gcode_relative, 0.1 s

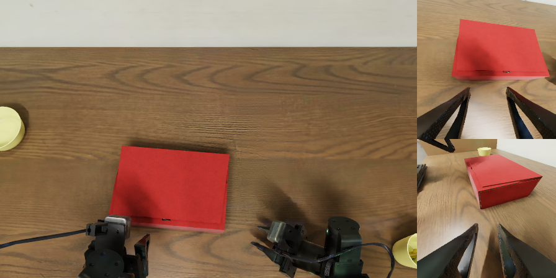R 219 -112 52, 37 81 -46, 91 -42 0, 33. L 209 160 112, 67 -19 -72, -10 -98 16, 60. Camera 151 3 818, 37 0 -93, 1 -100 0

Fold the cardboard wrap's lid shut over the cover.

M2
